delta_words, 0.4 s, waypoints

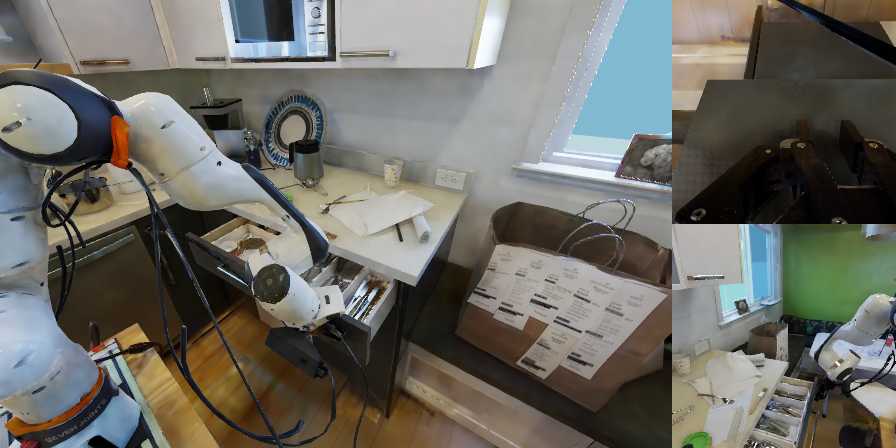R -30 641 475, 26 89 36, -82 0 58, 28. Camera 535, -1 53 85, 100 2 0

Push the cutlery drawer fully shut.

R right 69 down 11 away 101 tipaway 7 ccw 1 tipright 4 close 1
